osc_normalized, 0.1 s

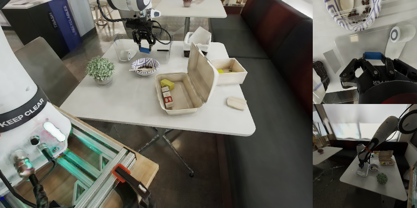R 670 117 43, 0 3 -100, -24 97 3, 60. Camera -40 -398 442, 60 38 -70, 51 -86 -2

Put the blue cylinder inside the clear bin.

[0.000, 0.000, 0.000, 0.000, 0.000, 0.000, 0.55]
